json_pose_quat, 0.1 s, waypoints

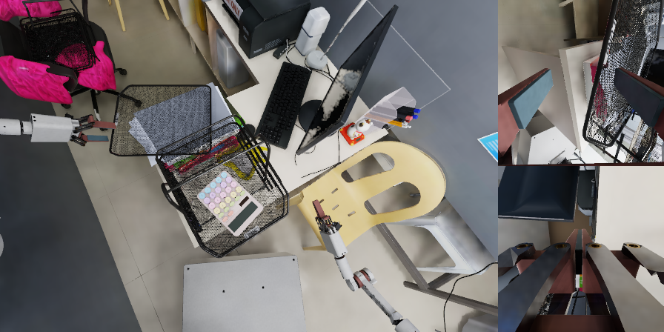R 493 -277 16, 92 34 17, 16 7 -99, 0. L 766 448 107, 25 -70 -67, 23 -63 74, 71. Base. Head 20 38. Camera 415 58 796, 29 -11 -95, -7 -99 9
{"right": {"position": [0.493, -0.277, 0.016], "rotation": [0.629, -0.528, 0.370, -0.435], "gripper": 0.000}, "left": {"position": [0.766, 0.448, 0.107], "rotation": [0.402, 0.900, 0.156, 0.067], "gripper": 0.071}, "base": [0.000, 0.000, 0.000], "head": [0.350, 0.664]}

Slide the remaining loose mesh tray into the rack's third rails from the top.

{"right": {"rotation": [0.629, -0.528, 0.374, -0.431]}, "left": {"position": [0.774, 0.434, 0.123], "rotation": [0.443, 0.880, 0.154, 0.077], "gripper": 0.066}, "base": [0.000, 0.000, -0.001], "head": [0.345, 0.661]}
